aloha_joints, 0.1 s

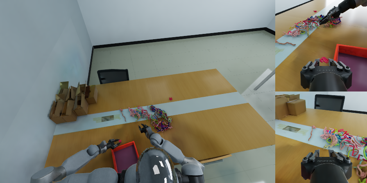R joints -53 65 -20 109 41 -39 28, 502 37 111, 73 41 -55, 49 -87 0, 31. L joints -3 4 90 -114 -49 -6 15, 348 244 95, 46 -62 -63, -83 -56 -6, 31. Camera -49 49 1308, 65 0 -76, -3 -100 -3
[-0.060, 0.065, 1.574, -1.992, -0.853, -0.111, 0.254, 0.31, -0.924, 1.132, -0.346, 1.904, 0.721, -0.678, 0.488, 0.30]

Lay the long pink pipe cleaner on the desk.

[-0.056, 0.110, 1.570, -2.023, -0.778, -0.115, 0.339, 0.00, -0.856, 1.209, -0.417, 1.796, 0.734, -0.641, 0.523, 0.30]
